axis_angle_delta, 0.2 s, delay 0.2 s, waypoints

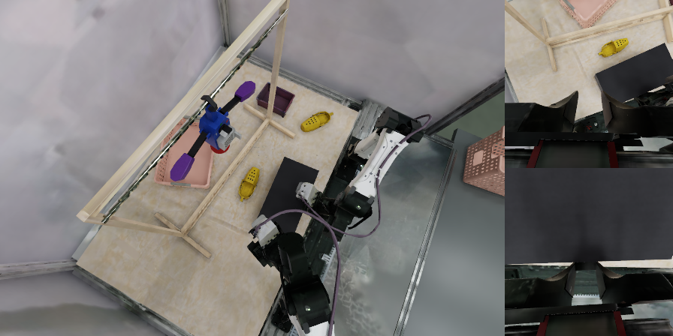R 87 -15 81, 60 4 -80, 5 -100 -1, 40. L 191 171 234, 71 -27 -65, -36 -93 0, 50. Camera 206 209 1007, 14 -27 -95, -89 -46 0

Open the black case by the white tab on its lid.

right position: 2.8 0.0 7.4; rotation: -0.06 -1.00 0.01 4.1; gripper: 3.6
left position: 0.2 -0.1 0.0; rotation: -0.61 -0.72 0.32 0.8; gripper: 5.0
